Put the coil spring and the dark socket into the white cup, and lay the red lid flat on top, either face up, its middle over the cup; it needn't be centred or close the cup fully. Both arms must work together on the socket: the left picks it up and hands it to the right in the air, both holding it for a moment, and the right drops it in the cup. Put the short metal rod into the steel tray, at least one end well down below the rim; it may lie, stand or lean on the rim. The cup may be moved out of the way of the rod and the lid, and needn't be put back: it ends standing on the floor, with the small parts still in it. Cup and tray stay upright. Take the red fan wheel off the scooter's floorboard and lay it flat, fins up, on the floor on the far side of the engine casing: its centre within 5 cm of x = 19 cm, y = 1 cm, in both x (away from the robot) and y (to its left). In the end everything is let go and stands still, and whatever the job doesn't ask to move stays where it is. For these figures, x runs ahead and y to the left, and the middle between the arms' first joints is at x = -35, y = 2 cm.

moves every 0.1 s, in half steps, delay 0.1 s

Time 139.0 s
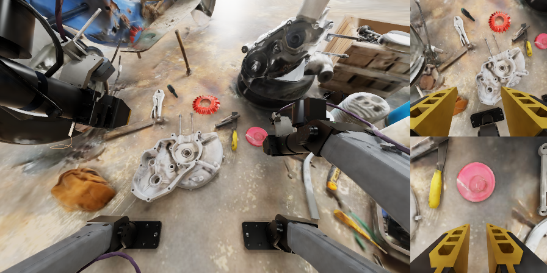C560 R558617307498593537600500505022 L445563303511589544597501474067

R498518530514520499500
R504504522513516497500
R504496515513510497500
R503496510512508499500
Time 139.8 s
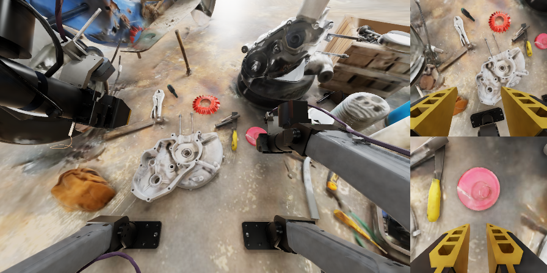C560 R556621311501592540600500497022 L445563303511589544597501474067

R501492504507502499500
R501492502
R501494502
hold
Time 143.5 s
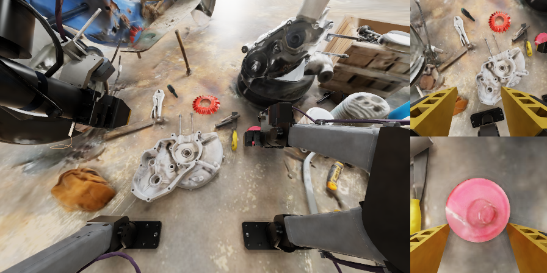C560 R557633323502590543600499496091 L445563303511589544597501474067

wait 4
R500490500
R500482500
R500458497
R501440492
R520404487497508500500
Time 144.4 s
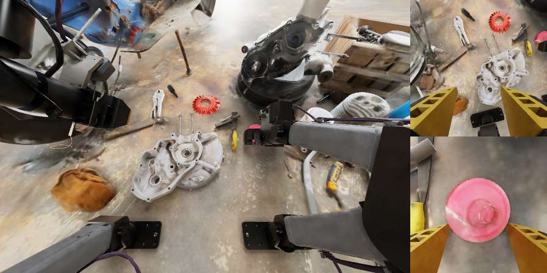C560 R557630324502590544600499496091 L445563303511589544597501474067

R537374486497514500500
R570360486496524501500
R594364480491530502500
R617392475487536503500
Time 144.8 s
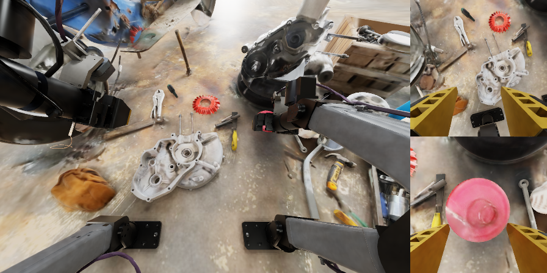C560 R565610329507587548599499488091 L445563303511589544597501474067

R627416472484538505500
R636454475482540506500
R638486481481540508500
R620510485482534509500
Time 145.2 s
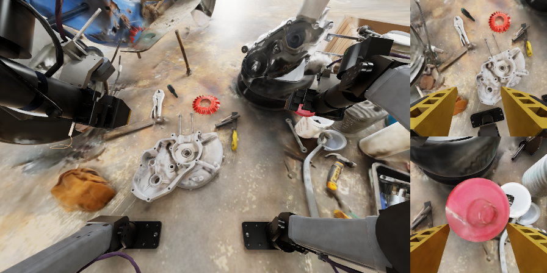C560 R591592332519586547594499465091 L445563303511589544597501474067

R604512487485530510500
R571528490489520509500
R547546491492516506500
R519560488492508506500
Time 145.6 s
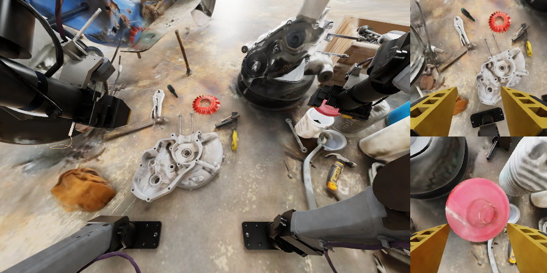C560 R610594332524589540587499451091 L445563303511589544597501474067

R507562492495506504500
R497556492
R496546495
R498530497
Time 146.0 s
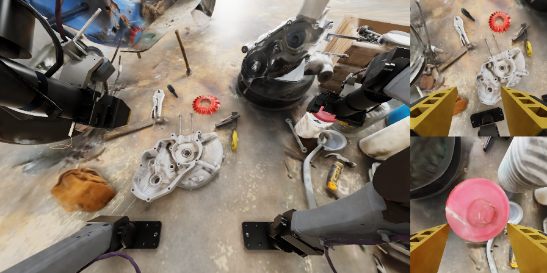C560 R611601331523590537586499449091 L445563303511589544597501474067

R499522496
R497520492
R495522491
R494522489495504504500
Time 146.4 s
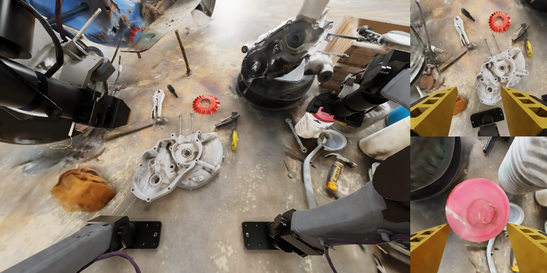C560 R612602332524589539586499449091 L445563303511589544597501474067

R494522489495504504500
R495518491495504504500
R498510494
R500504497
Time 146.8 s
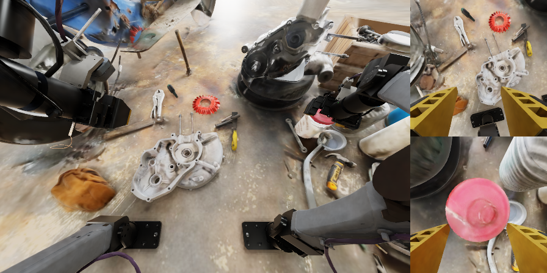C560 R611604331523590537586499449091 L445563303511589544597501474067

R500502497
hold
hold
R500502497
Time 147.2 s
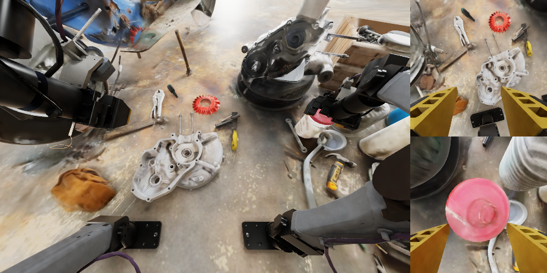C560 R611604331523590537585500448091 L445563303511589544597501474067

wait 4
R499502498500498500514
hold
hold
hold
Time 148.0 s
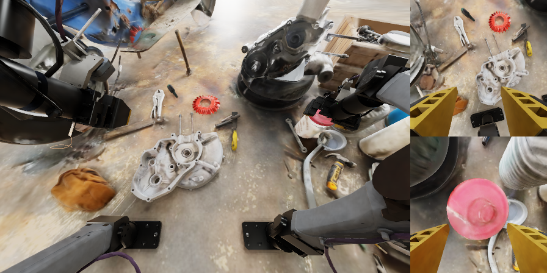C560 R611605331523590536585499448092 L445563303511589544597501474067

hold
hold
hold
hold
hold
hold
R498496501
R498496501
R498496501
R500496503
R501496502
R501496502
R500496500
R500496500
R500496500
R500496500
R500496500
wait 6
R493494491
R488494481
R477480464
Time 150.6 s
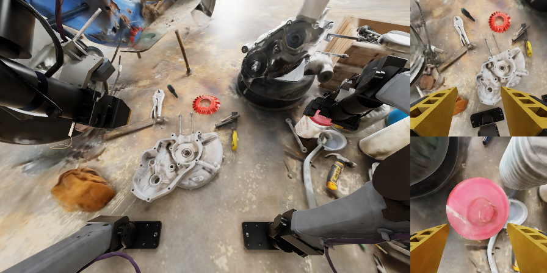C560 R611605330523591536586499448092 L445563303511589544597501474067

R473462455
R465438446
R458424434
R454430424495502504500
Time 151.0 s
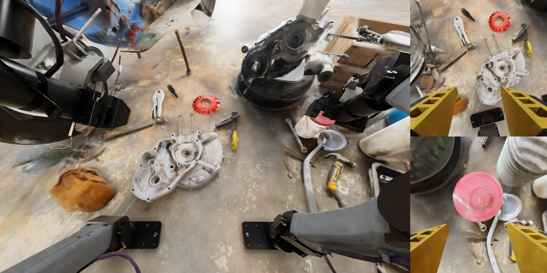C560 R608597325525589539586499448092 L445563303511589544597501474067

R450442420491502507500
R456464430489502509500
R463478443489500509500
R475492461491500507500
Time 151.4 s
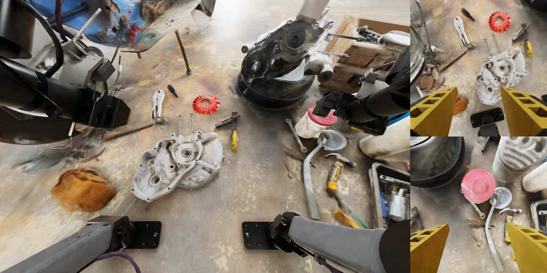C560 R602586316526588540586499448092 L445563303511589544597501474067

R483500475491500507500
R488504484492500506500
R490502487494500505500
R493500491495500504500
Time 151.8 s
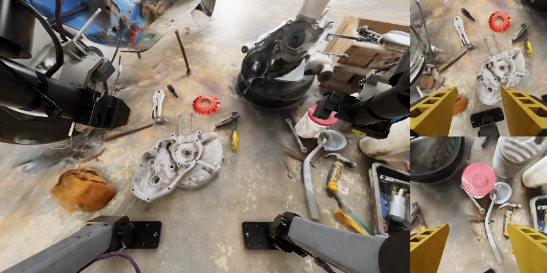C560 R600586313524589538586499448092 L445563303511589544597501474067

R494500492
R495498494
R498496497
R500496500
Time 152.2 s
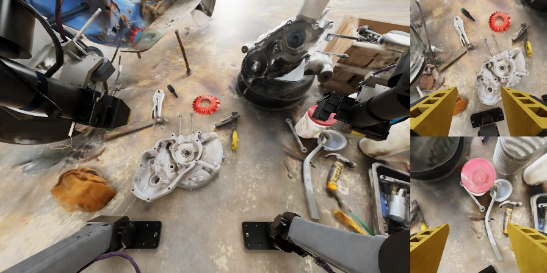C560 R599586311523590536586499448092 L445563303511589544597501474067

R501494502
R501496504
hold
hold
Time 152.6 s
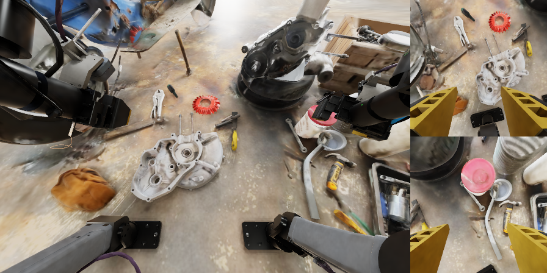C560 R599586311523590536586499448092 L445563303511589544597501474067

hold
hold
hold
hold
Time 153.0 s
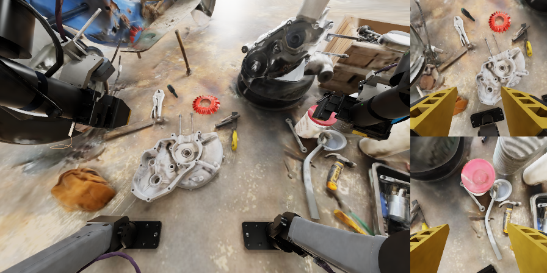C560 R599586311523590536586499448092 L445563303511589544597501474067

hold
hold
hold
hold
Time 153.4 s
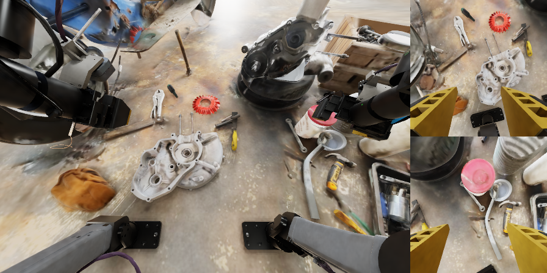C560 R599586311523590536586499448092 L445563303511589544597501474067

hold
hold
hold
hold
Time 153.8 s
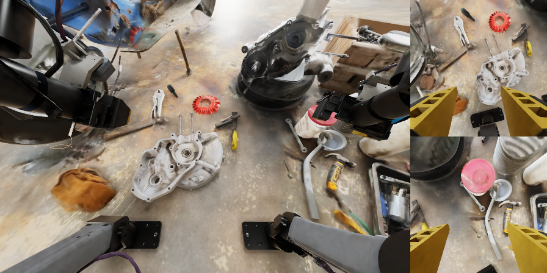C560 R599586311523590536586499448092 L445563303511589544597501474067

done
